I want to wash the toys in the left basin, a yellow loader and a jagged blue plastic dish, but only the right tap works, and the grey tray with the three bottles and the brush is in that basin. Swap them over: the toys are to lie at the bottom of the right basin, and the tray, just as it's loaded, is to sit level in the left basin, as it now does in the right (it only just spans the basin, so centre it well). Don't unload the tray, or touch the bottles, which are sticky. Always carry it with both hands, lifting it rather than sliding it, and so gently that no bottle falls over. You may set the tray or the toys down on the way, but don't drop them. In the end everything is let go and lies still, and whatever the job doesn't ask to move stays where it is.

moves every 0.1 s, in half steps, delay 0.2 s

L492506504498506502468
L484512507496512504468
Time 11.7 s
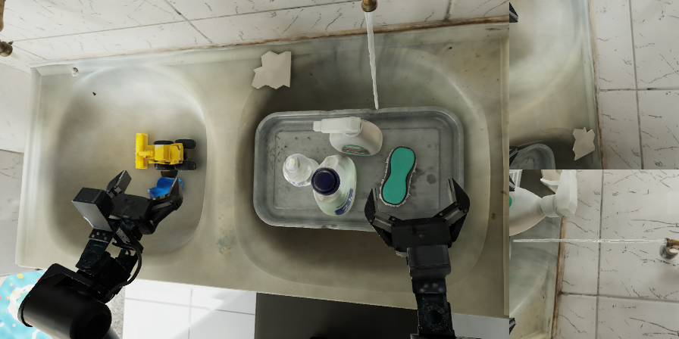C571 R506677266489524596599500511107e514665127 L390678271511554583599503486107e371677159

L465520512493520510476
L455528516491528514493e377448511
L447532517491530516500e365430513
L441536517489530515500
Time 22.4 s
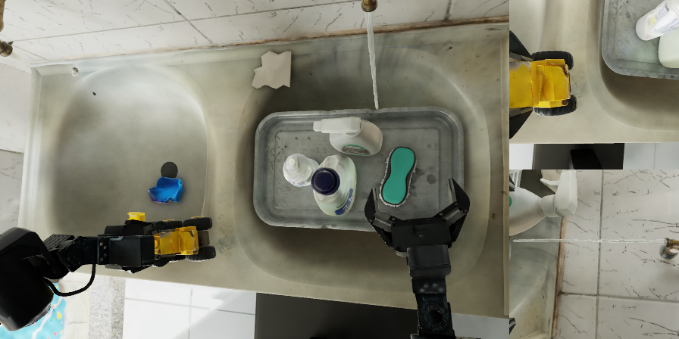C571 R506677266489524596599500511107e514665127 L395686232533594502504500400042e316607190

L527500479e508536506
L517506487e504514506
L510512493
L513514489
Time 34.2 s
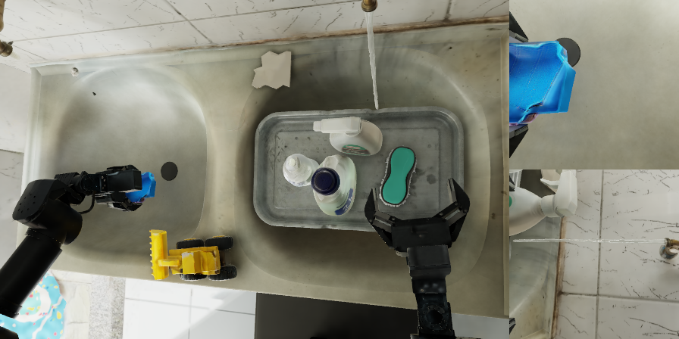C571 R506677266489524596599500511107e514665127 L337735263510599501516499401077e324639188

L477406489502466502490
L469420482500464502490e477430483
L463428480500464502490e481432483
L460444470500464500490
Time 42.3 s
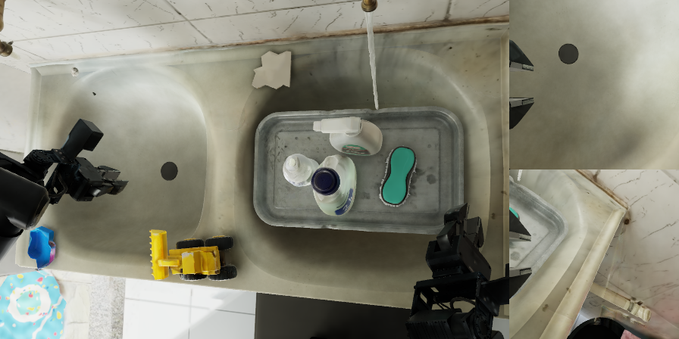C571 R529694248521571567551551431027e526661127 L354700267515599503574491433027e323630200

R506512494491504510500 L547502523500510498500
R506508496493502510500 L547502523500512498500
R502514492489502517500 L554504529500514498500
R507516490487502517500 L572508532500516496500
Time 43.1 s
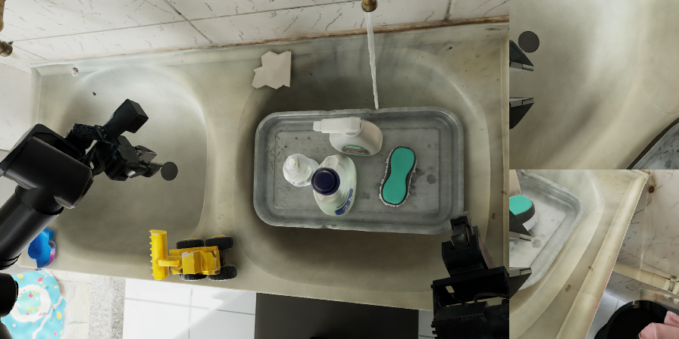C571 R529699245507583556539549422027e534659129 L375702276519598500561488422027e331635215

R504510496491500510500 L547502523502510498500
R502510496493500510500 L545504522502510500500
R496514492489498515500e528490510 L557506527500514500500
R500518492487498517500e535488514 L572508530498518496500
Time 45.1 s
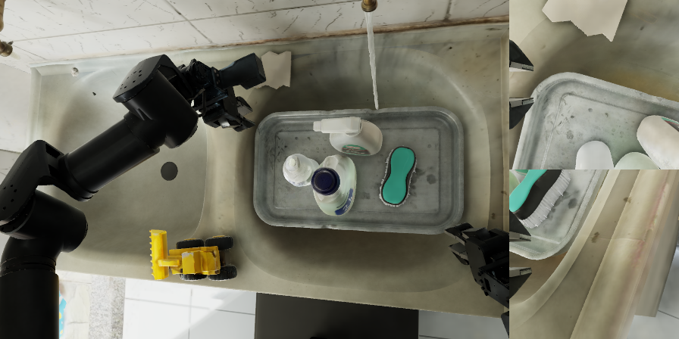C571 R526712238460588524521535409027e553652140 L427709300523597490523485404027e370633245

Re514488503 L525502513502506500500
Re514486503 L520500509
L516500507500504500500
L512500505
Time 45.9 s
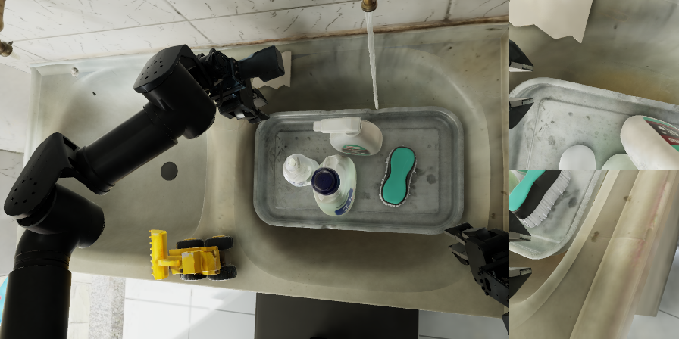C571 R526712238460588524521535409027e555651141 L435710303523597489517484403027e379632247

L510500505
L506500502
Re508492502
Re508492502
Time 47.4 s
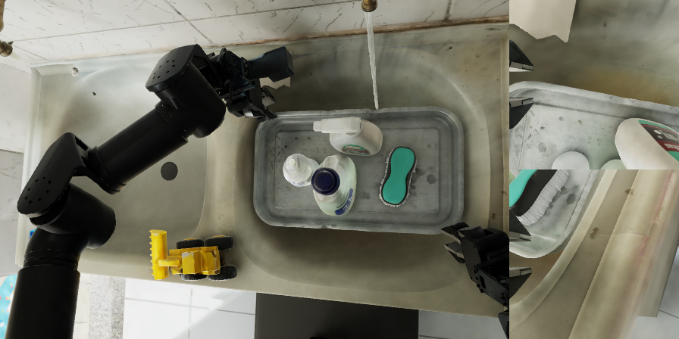C571 R524716238460588524521534408027e555651142 L438715304523597489515485402027e383634247

R487528511 L506530496
R487528509 L506532494
R491516510 L504522496
R494514508 L502516496
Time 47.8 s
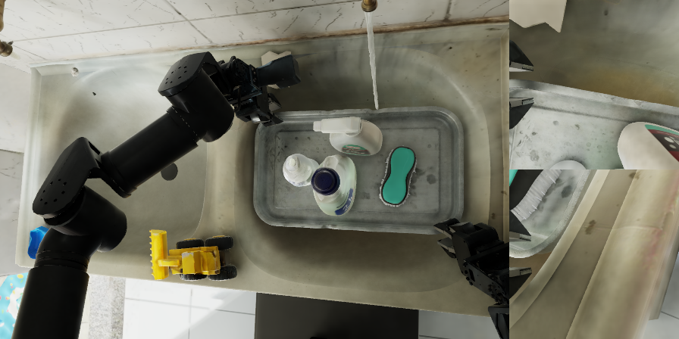C571 R522721240460588524521534408027e555653144 L439721303523597489515485402027e386637246

R494514508 L502512498
R494514506 L502512496
R496510508 L502512498
R498508506 L502510498
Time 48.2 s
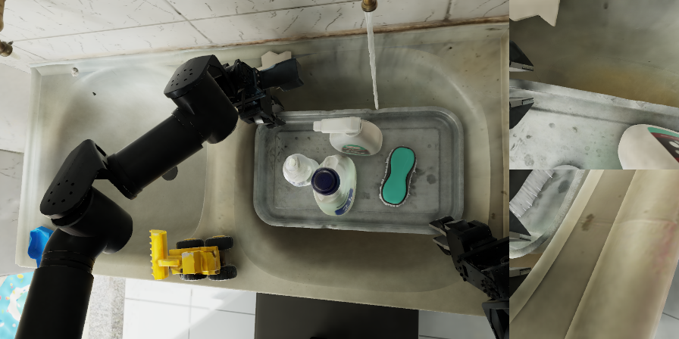C571 R520724240460588524521534408027e554655146 L440724303523597488515485402027e388638245

R498508506 L500506498500500500473
R496510506 L500502498500500500473
R496510506 L500502498500500500484
R500504504500500500473 L498502502502500500489
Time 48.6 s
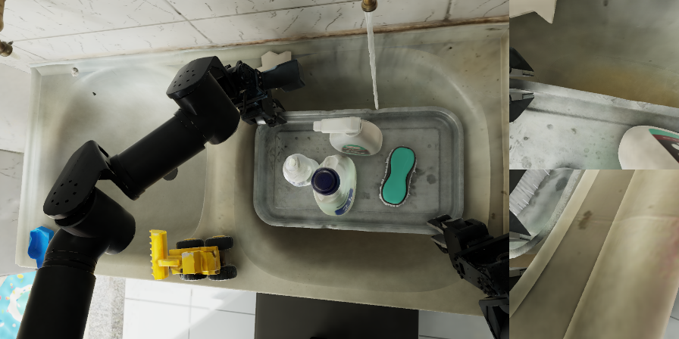C571 R519726241460588524521534408027e553656147 L440725302523597488515484402014e389639245

R502500502500500498473 L498502502502500500488
R502500502502500498484 L498502500500500500488
R502502498500500500489
R502502498500500500489
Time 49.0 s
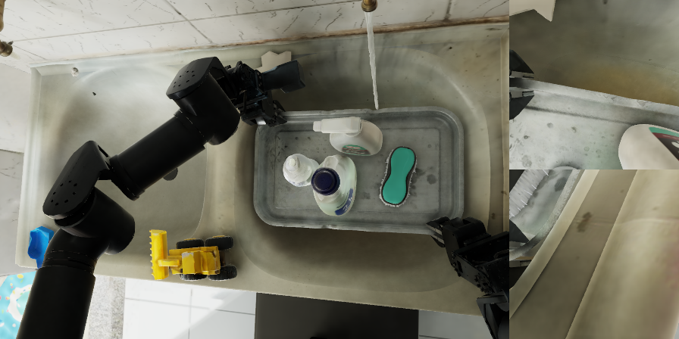C571 R519727242460588524521535409012e553656147 L440726302523597488515485402012e389639245

R502502500500500500489
hold
hold
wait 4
R502498500 L498498502
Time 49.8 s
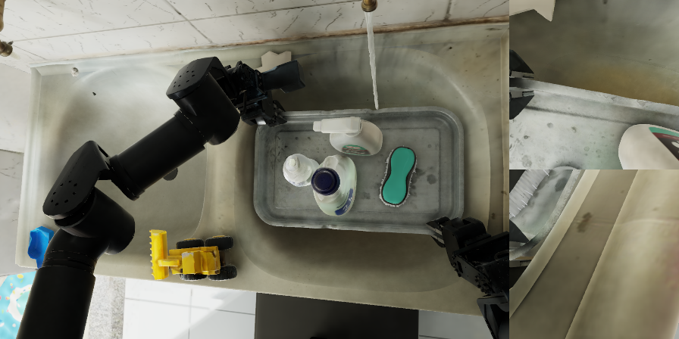C571 R519727242459588524521535409012e553656147 L440726302523597488514484402012e388639245

R502494500 L498494502
R502484500 L498484502
R500474500 L498476502
R500462506500500500490 L498464508
R497454510 L497456512
R499452512 L497452512
R499450510 L499452512500498500490
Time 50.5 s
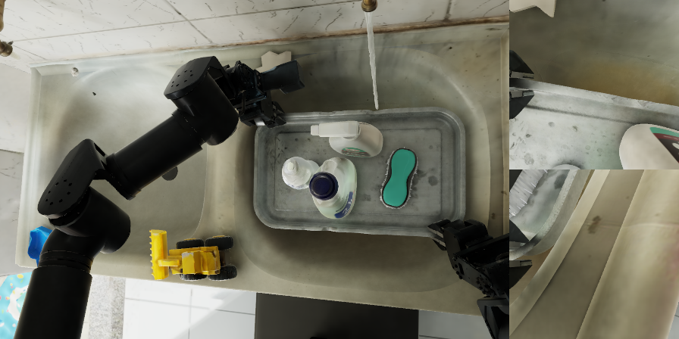C571 R519723241460589522521533408012e554655146 L440722301523596487514483402012e387638245

R497450510502500500490 L499452512
R497450510 L499452512
R497452510 L497454510
R497452510502500502490 L497454510500500500490
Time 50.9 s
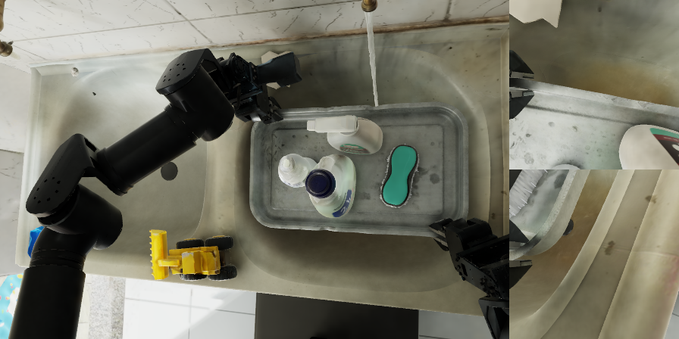C571 R519716241461589522521532408012e555654146 L440715302523596486515483403012e385634247

R499456510e524478507 L497458510
R499460510e528474508 L499462510
R500470508 L498472508
R498478508 L498478508
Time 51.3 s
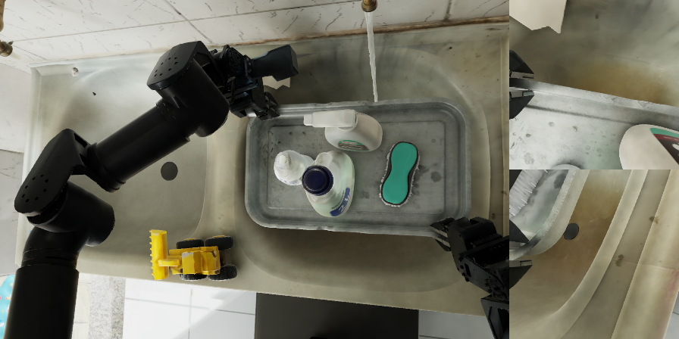C571 R519708241460589521521531407012e557652146 L440708302523596486514482403012e384631248

R498484506 L498484508
R498488506e510490505 L498488506
R498490506e510490507 L498490506
R498490506 L498490506
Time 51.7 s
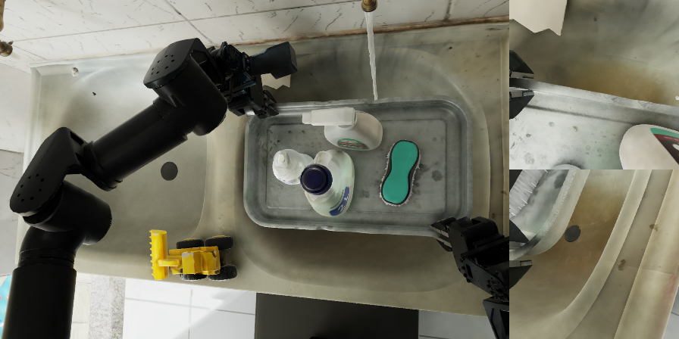C571 R519706242460589521521532408012e558650146 L440706302522596486514482403012e383630248

R498490508 L496490508
R498492506 L498490508
R498494506 L498494506
R500496504 L498496504
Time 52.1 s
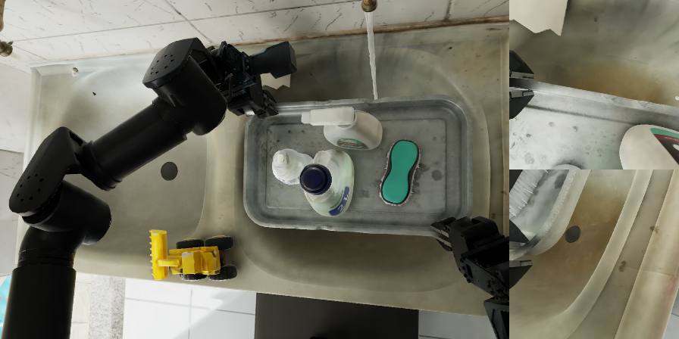C571 R519706242460589522521532408012e559649146 L440706302523596486514482403012e383630248

R500498502
hold
hold
hold
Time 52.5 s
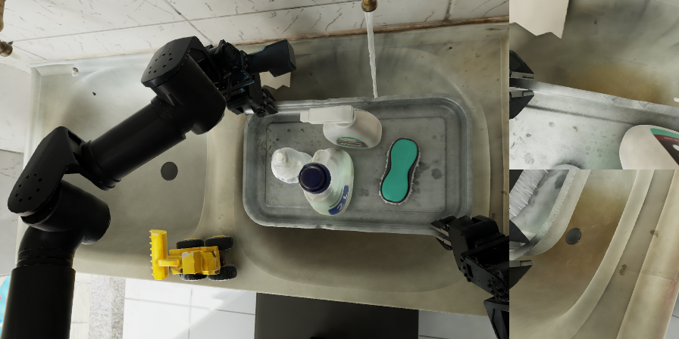C571 R519705242460589522521533408012e559649147 L440705303523596486515483403012e383629248

R496500500 L496500500
R492500500 L492500502
R482502501498500502490 L482500503498500502490
R474502501496500504490e511496517 L476500503
R464502502e511496521 L464500504496500504490
R458504502496498502490 L458498504496500504490
R454502501496498504490 L454500505498500504490
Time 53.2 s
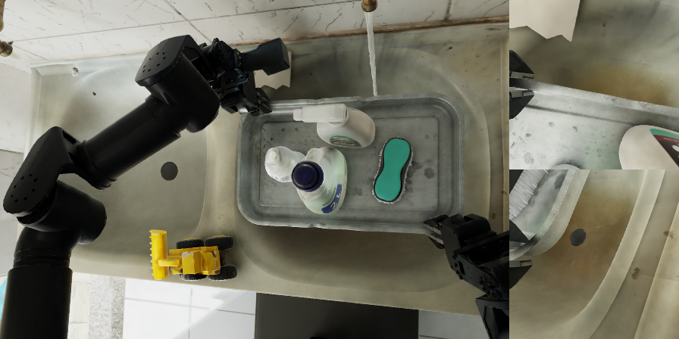C571 R515705243458588521520532407012e560649148 L436705303522596485515481403011e381629248

R452502501 L454500503498502504490
R450502501 L452500503
R448500501e499512522 L450500503
R448500501e499510524 L448502503
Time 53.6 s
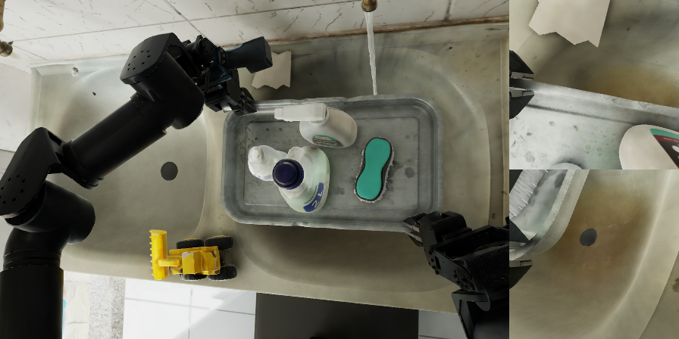C571 R506706243457588519520530407012e560651152 L427705304520596482515479403011e377628248

R450500501 L450502501
R450500501 L450502501
R450500501 L450500503
R448498501 L450500503
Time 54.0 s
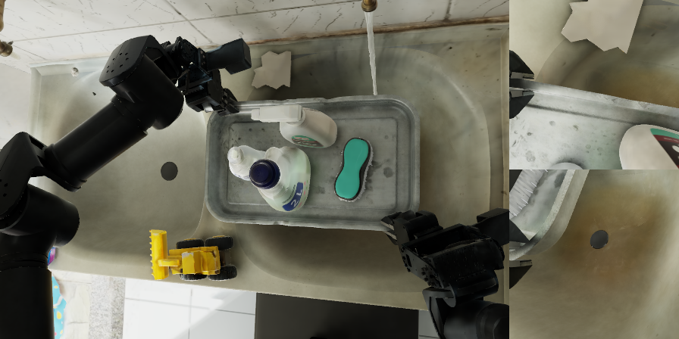C571 R497706244457588519520530407012e559654156 L418705304520596482515479403011e370627247

R448498499e488520527 L448502503
R448500499e490518530 L448502501
R448500501 L448502503
R448500499 L448500503
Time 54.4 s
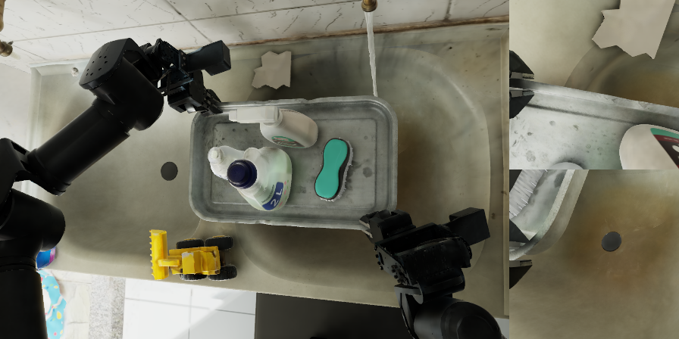C571 R487706244457588519519530407012e555659160 L408705305520596482515479403011e363626245

R448498499 L448500503
R448498499e480520531 L448500503
R448500499e482518535 L448500503
R448498499 L448500503
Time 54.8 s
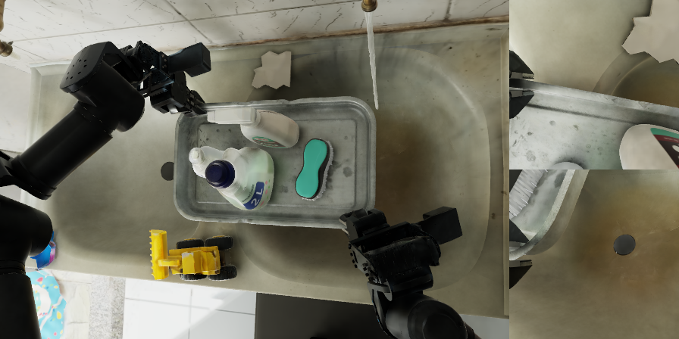C571 R478706244457588520519530407012e550664165 L399705305520596482515479403011e358625242

R448498499 L448502503
R448500499 L448502503
R448500499e474518535 L448502503
R446500497e476514539 L448502503
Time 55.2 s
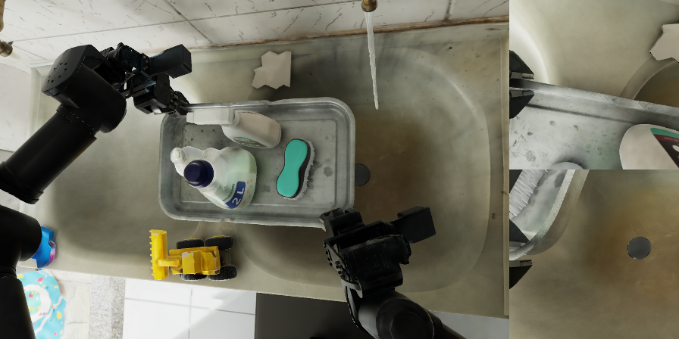C571 R468706245457588520519531407012e546668170 L389705305520596482515479403011e353625240

R448500499 L448500503
R448500497 L446502501
R448500497 L448502501
R448500497e470512536 L450502501
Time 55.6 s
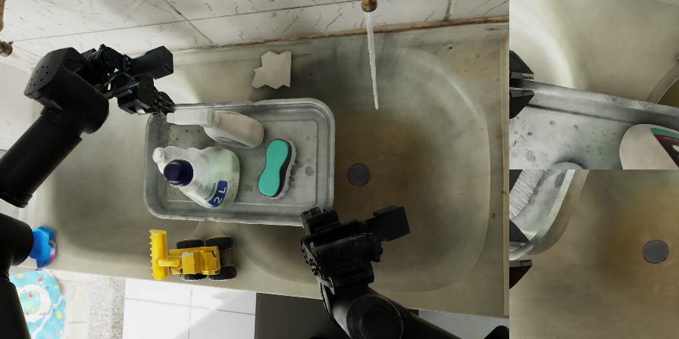C571 R458706245457588520519531407012e540671176 L380705306519596482515479403011e350624238

R454502495e478506537 L454504501
R466500496 L466504500e490510491
R478510495 L478512501e496514494
R488518495 L488520501
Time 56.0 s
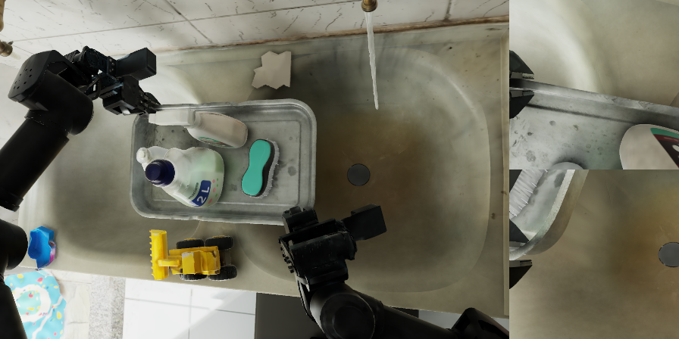C571 R450706246457588520519531407012e534674182 L371705306519597482515479403011e348624237

R492518494e507496514 L492520500
R494516494e511492517 L496516500
R498514496 L498514502
R500514496 L500514502
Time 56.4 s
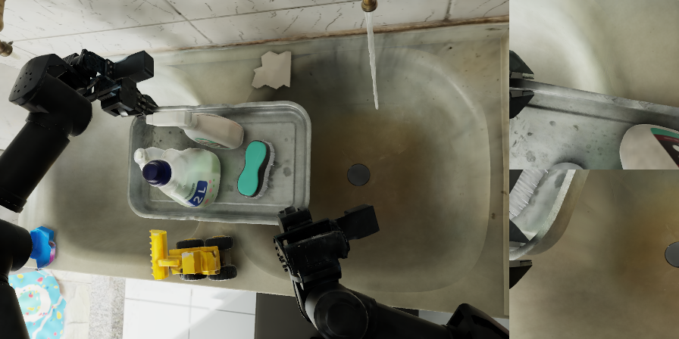C571 R447709246456588520519530407012e534674183 L368708306519597482515479403011e348626236

R500512494 L500512500
R500512494 L500512500
R498510494e508494508 L500512500
R498508494e507494510 L500508500
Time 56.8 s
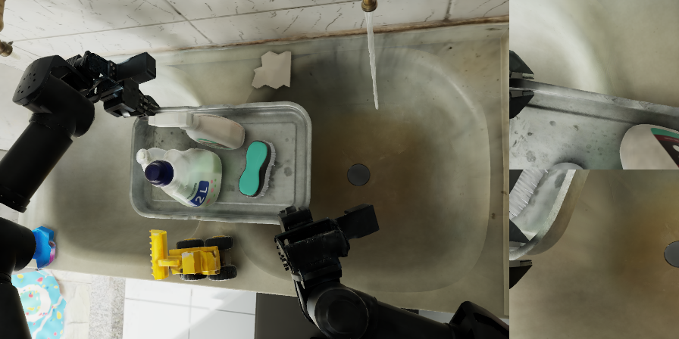C571 R447711246456588520519531407012e534673184 L368710306519597482515479403011e348627236

R500506494 L500506500
R500506494 L502504500
R500506494
R500506492
